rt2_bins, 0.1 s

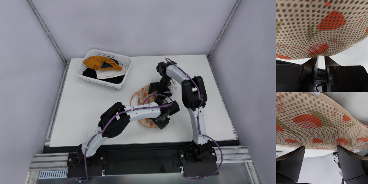R 362 -88 48, -23 27 -93, -92 -37 12, 75. L 170 -132 18, 13 -5 -99, 63 -77 12, 11. Camera -163 19 953, 53 -1 -85, -3 -100 -1

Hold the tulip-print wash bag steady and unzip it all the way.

0 128 128 128 128 128 128 33 131 127 128 126 123 129 255
